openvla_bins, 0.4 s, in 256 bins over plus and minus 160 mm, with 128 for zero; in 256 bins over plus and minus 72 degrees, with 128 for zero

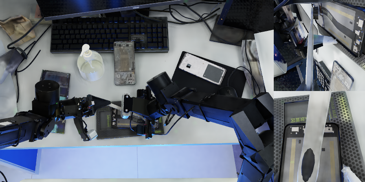R -11 86 887, -64 30 70, 1 -91 41, 74. L -94 38 825, 88 -11 47, -44 18 88, 7. Camera 866, 1 -39 -92

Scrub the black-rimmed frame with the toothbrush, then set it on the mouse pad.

128 128 128 128 128 128 97 81 132 134 116 130 115 1
